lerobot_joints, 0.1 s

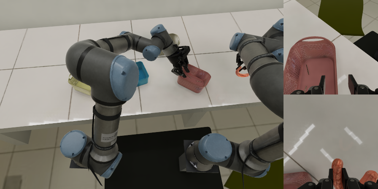R joints -107 -96 -109 -63 96 25, 460 -545 174, 7 9 -99, -66 -74 -12, 18. L joints -114 -118 -94 -61 48 100, 439 -241 144, -31 -59 -74, -84 53 -7, 40. Camera -160 -6 940, 49 3 -87, 3 -100 -1
{"right_j1.pos": -106.6, "right_j2.pos": -95.6, "right_j3.pos": -109.2, "right_j4.pos": -62.5, "right_j5.pos": 96.4, "right_j6.pos": 25.2, "right_grip.pos": 20, "left_j1.pos": -114.1, "left_j2.pos": -118.1, "left_j3.pos": -93.7, "left_j4.pos": -61.2, "left_j5.pos": 48.1, "left_j6.pos": 100.4, "left_grip.pos": 46}

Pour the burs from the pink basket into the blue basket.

{"right_j1.pos": -106.6, "right_j2.pos": -95.6, "right_j3.pos": -109.2, "right_j4.pos": -62.5, "right_j5.pos": 96.4, "right_j6.pos": 25.2, "right_grip.pos": 0, "left_j1.pos": -115.0, "left_j2.pos": -119.7, "left_j3.pos": -94.3, "left_j4.pos": -58.2, "left_j5.pos": 48.0, "left_j6.pos": 99.2, "left_grip.pos": 46}
